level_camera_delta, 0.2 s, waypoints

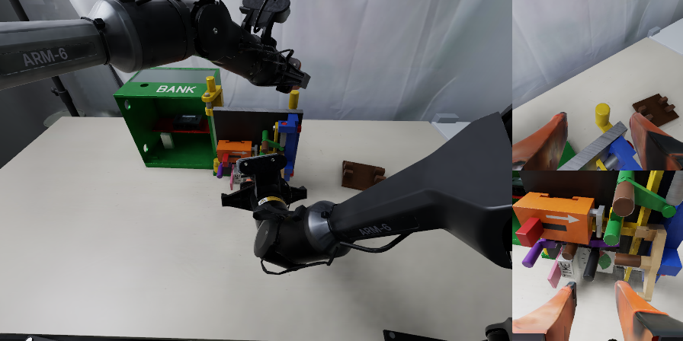R 7 378 349, -13 44 89, 99 1 14, 37. L 52 183 448, 54 52 66, 77 2 -64, 55. Camera 481, 0 70 72, 100 0 0

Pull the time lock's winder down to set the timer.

R493501502500501500499 L500523497494500502501
